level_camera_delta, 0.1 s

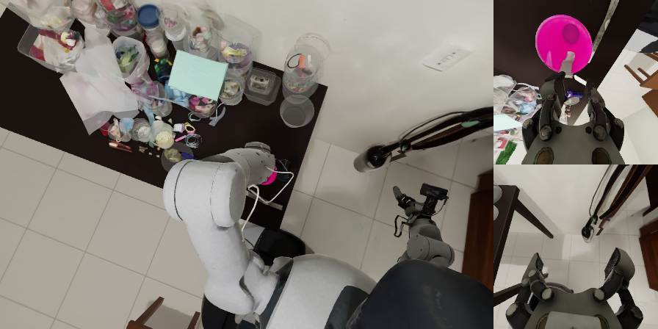R 604 959 63, 22 59 78, 96 0 -28, 121. L 26 960 125, 0 100 0, -12 0 -99, 34. Camera 1151, 0 99 17, 100 0 0

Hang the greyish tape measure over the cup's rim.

L518495477500505500502
